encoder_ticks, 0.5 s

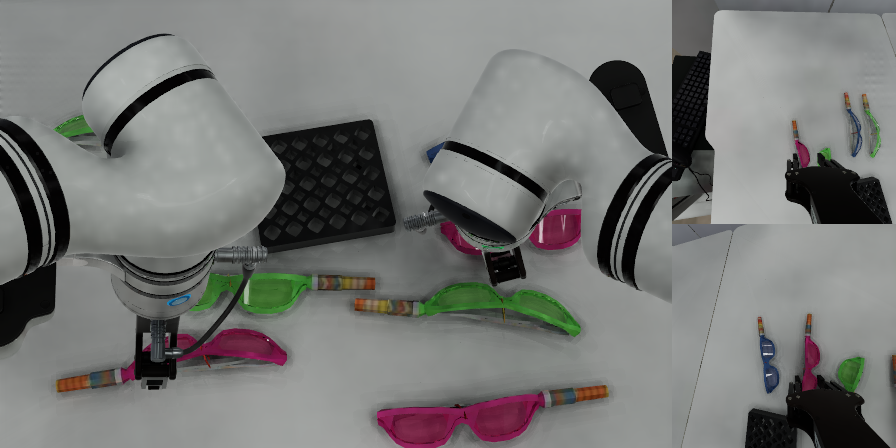R joints 68 122 -125 -31 32 64 137, 438 -107 20, 30 -17 -94, -95 -12 -28, 35. L joints -71 -100 -29 -58 -69 72 33, 369 155 67, 8 17 -98, 99 -8 6, 41. Camera 105 61 788, 42 -6 -91, -13 -99 0
2823,3442,625,1694,2413,2782,3604,35,1238,909,1715,1386,1257,2872,2428,41

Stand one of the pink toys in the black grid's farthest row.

2792,3409,622,1610,2419,2808,3626,24,1238,909,1715,1386,1257,2872,2428,40
